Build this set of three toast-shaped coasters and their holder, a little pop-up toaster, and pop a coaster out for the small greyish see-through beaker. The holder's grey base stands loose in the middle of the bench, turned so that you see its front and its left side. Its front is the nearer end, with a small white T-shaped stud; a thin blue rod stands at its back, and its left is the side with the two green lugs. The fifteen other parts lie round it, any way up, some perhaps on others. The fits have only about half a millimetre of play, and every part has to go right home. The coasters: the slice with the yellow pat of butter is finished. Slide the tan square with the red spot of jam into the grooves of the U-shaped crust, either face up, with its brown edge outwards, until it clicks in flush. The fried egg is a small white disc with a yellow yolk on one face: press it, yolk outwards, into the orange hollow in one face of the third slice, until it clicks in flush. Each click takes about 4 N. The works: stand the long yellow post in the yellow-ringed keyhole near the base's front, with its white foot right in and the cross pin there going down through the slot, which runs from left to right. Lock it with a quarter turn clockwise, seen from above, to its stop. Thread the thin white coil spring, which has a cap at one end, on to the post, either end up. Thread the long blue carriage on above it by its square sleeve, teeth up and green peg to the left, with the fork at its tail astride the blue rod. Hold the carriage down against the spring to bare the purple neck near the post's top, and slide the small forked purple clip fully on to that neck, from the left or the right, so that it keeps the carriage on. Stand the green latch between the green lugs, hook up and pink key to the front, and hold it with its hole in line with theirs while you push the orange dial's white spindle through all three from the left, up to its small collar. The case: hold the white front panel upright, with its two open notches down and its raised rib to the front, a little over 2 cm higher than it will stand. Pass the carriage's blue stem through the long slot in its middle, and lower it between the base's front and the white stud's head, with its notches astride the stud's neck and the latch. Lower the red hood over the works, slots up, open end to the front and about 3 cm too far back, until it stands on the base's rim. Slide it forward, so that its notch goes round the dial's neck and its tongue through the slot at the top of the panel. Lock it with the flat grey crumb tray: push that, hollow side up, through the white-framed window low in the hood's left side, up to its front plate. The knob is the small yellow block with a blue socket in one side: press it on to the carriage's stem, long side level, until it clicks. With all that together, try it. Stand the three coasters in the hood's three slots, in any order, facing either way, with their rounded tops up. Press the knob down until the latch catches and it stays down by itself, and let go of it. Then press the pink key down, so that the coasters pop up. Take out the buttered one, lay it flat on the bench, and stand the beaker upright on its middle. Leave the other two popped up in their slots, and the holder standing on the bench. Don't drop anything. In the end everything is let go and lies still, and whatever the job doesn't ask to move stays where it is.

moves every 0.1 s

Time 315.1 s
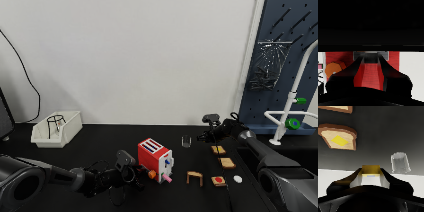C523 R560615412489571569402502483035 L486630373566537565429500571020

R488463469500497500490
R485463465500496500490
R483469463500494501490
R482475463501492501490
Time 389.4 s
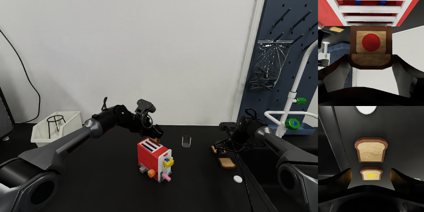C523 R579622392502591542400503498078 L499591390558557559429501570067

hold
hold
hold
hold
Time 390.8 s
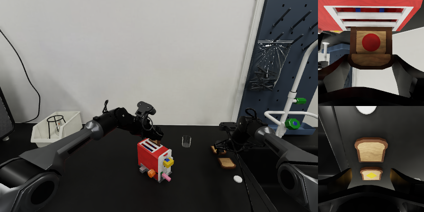C523 R579622392502591542400503498078 L499594390558556559428501570067

L500503499
L500503499
L500502500
L501501500
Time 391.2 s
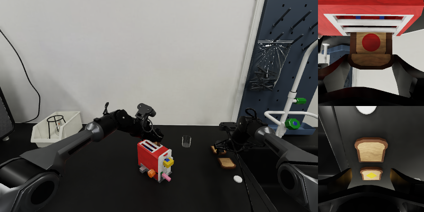C523 R579622392502591542400503498078 L499595390558556559428501570067

hold
hold
hold
hold
L500502499
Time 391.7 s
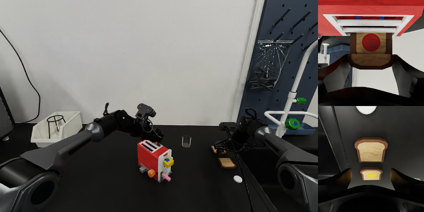C523 R579622392502591542400503498078 L500596390558556559428501570067

L500505500
L500506500501500499490
L500506501
L500506501
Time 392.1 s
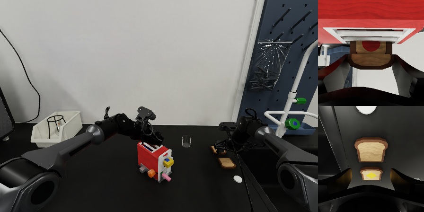C523 R579622392502591542400503498078 L500599390558556559429501570067

L500504501
L500504501
L500503500
L500503500
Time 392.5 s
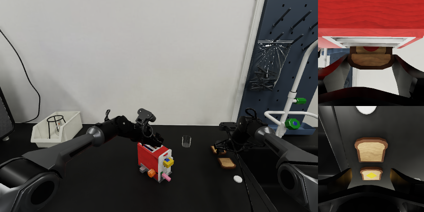C523 R579622392502591542400503498078 L500601390559556559429501570067

L500504500
L500503500
L500504500
L500502500
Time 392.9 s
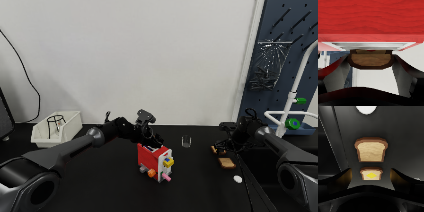C523 R579622392502591542400503498078 L500602390559555559429501570067

hold
L500502500
L500502500
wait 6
L500502500500500500514
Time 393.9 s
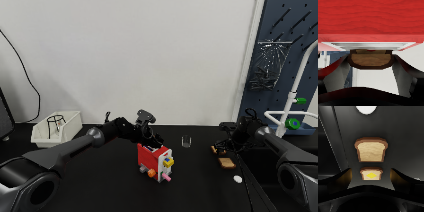C523 R579622392502591542400503498078 L500602390559555559429501570068

L500501500500500500509
L500501500500500500507
hold
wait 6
R500508501
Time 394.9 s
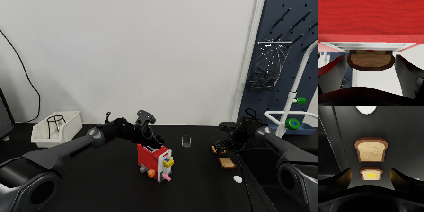C523 R579622392502591542400503498078 L500602390559555560428501570076

R500515501
R500518501
R500518501
R500517501
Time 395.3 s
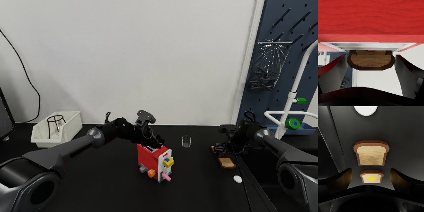C523 R579625392502590543400503499078 L500602390559555560428501570076

R500516500
R499517500
R499517500
R499517500
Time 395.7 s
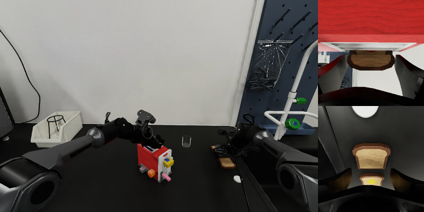C523 R579628392502590543400503499078 L500602390559555560428501570076

R499516500
R500513500
R500511500
R499509499
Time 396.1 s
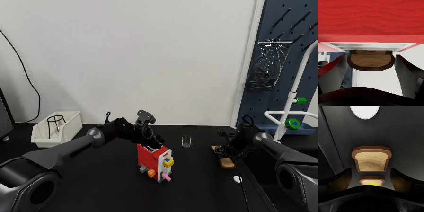C523 R579629393502590543400503499078 L500602390559555560428501570076

R499508499
R499508499
R499507499
R500507499
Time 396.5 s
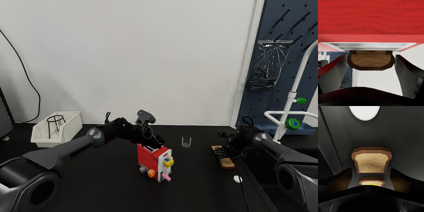C523 R579631392502590543400503499078 L500602390559555560428501570076

R500505500
R499503500
hold
hold
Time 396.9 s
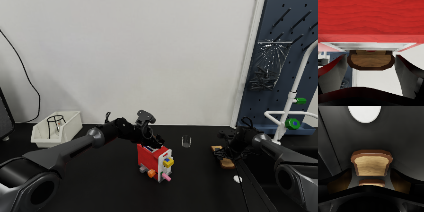C523 R579632392502591542400503498078 L500602390559555560428501570076

hold
R500499500500500501460
R500499500500500501460
R500499500500500500460
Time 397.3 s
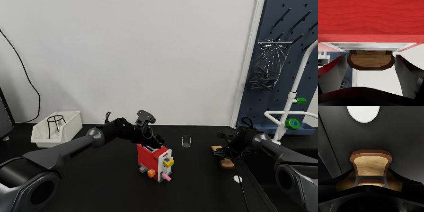C523 R579632392502591542400503498061 L500602390559555560428501570076

R501499500500500500460
R501499500500500500460
R501499500500500500460
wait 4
R500493500 L499488500
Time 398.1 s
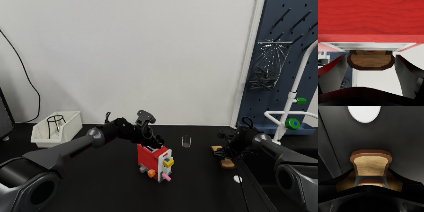C523 R579632392502591542400503498061 L500602390559555560428501570076

R500487500 L497477500
R500483499 L498463500502500499500
R500481499 L498454500504500498500
R500484499 L497459500504500498500
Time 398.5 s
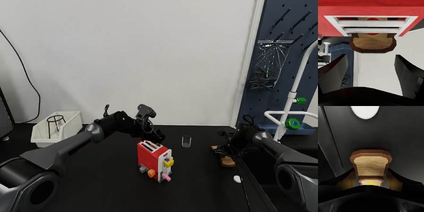C523 R579629392501591542400502498061 L500594390560554559429501571076

R500482499502501500490 L500455496506500497510
R500481498503501500490 L502452493508500497510
R499478498504502500490 L504448491509501496505
R499483499503502500490 L504457493508501497500
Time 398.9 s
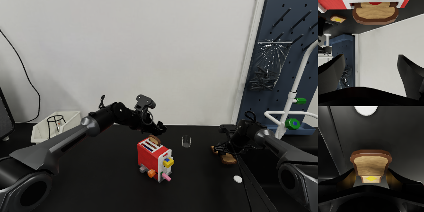C523 R579624392501590544400503498061 L501582388562549561430498571085

R500481498504502500490 L506462490511499500500
R500476497505503500490 L508465487515498503500
R500470494506503499490 L510469484520497506500
R501466493508504499490 L510471484523497507500
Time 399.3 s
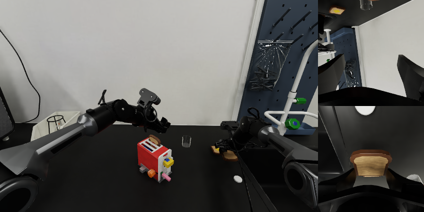C523 R579618391502588547400502501061 L505574383560543568431485571085

R502467489508504499490 L510476484525499508500
R503469487507504499490 L509479484526501508500
R504473484506505500490 L510483483526503507500
R505476481506505500490 L511485482527505507500
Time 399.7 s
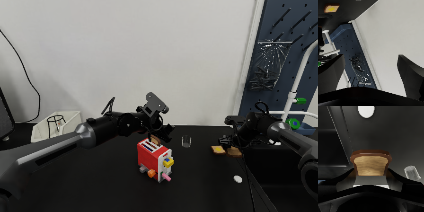C523 R580609386504586551400502504061 L508571377558534574435465567085

R505483479505506500490 L513487481527507507500
R505488478504505499490 L514489480527510507500
R506497478502506499490 L515492480526512506500
R506505478501505500490 L517495478524515504500
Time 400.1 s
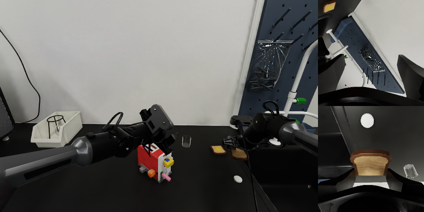C523 R581605377507585553401502510061 L512572370564520575447441561085

R505516480499505500490 L517498477522517503500
R505523481498505500490 L517501477521518502500
R505530486496505500490 L516503477519520501500
R504534489495504500490 L515506478518521500500
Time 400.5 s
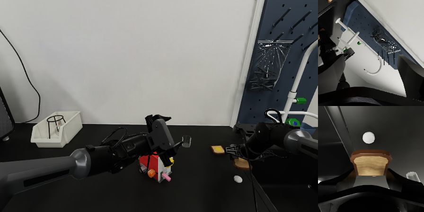C523 R582611370508587549401501515061 L517573361577508563461427556085

R504536493495503500490 L514511480515522499500
R503537496495503500490 L512516483512522500500
R503531498495502499490 L508515489507516499500
R503526499496501499490 L506516491502511499500
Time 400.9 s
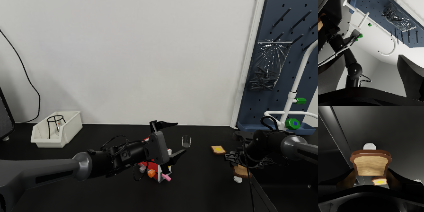C523 R582618368509589545402501517061 L521576355589501546474419552085

R502522500497501499490 L504517493498507499500
R502521500497501499490 L503518495496505499500
R502520499497501499490 L503518497496504499500
R501519499497500499490 L502516499496503499500
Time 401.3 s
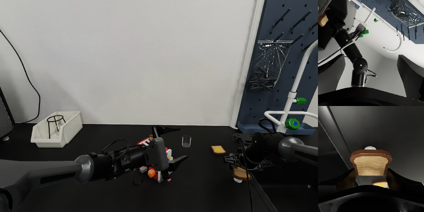C523 R582621368509589544402501518061 L523580353591502541478419554085

R501517499497500499490 L502515499496503499500
R501517499 L501514499496503499500
R501517499 L501513499496503499500
R501517499 L501513499496502499500
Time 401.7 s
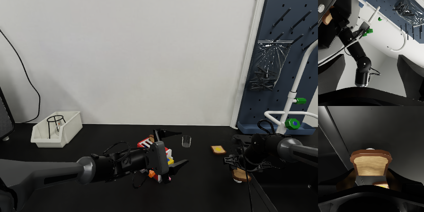C523 R582623368509590543402501518061 L524583351592504538481419555085

R501516499 L500511500496501498500
R501514499 L499509501496501498500
R501513499 L499506502497501498500
R501512499 L499505502497500498500
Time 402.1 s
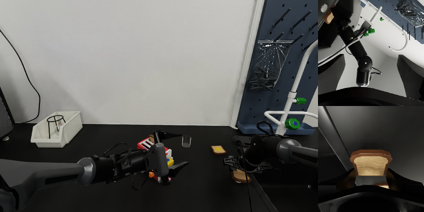C523 R583624368509590543402502518061 L524584351593504537481419556085

R501510499 L499505503497500498500
R500506499 L499505503497500498500
R500503500 L499504503497500498500
L499501502
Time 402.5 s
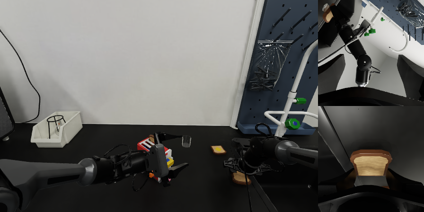C523 R583627368510590542402502518061 L524586351593505537481420558085

L499499502
hold
hold
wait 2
R500502500498500501490
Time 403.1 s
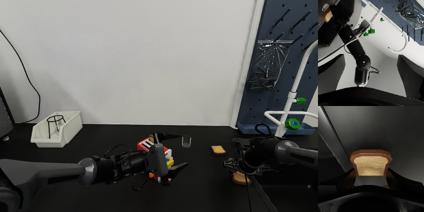C523 R583627368510590542402502518061 L523585351593504537480421558085

R499506500497499501490
R499505500497499501490
R499502500
hold
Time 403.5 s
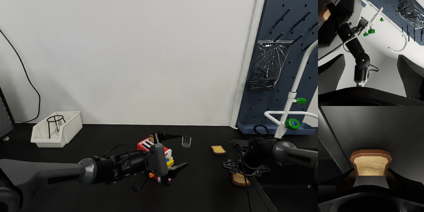C523 R583629368510591540402503517061 L523585351593504537480421558085

R499498500
R499498499
R499498499
R500498499
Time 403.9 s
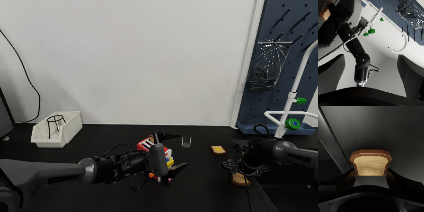C523 R582629368509591539402502517061 L524585351593504537480421558085

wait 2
R500501500
R500504500
R500503501
R500503501
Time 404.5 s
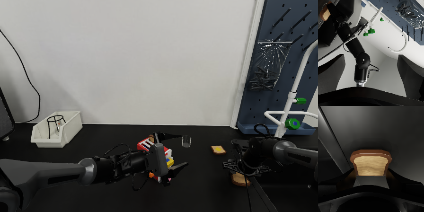C523 R583629368509592539402502517061 L524585351593504537480421558085

R500502501
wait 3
R500502501
R499503501
R499503501
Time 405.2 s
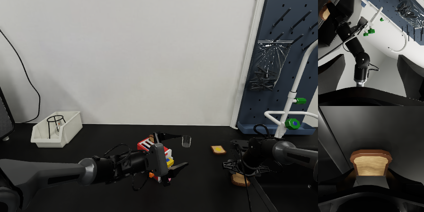C523 R583629368509592539402502517061 L524585351593504537480421558085

R499504500
R499504499
R499504499
R499505499
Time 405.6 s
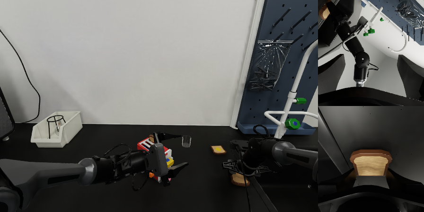C523 R583630369509591540402502517061 L524585351593504537480421558085

R499505498
R499505498
R499505498
R499505498
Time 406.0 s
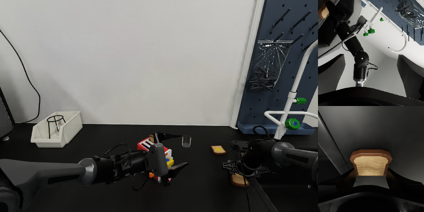C523 R583631369509591540401502517061 L524585351593504537480421558085

R499505498
R499505498
R499504498
R499503498
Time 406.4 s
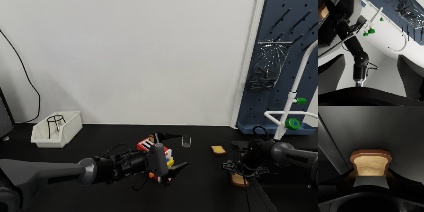C523 R583631369509591540401502517061 L524585351593504537480421558085

R499504498
R499504498
R499503498
R499503498
R499503498
R499503498
R499505496
R500505495
R500505496498500500490
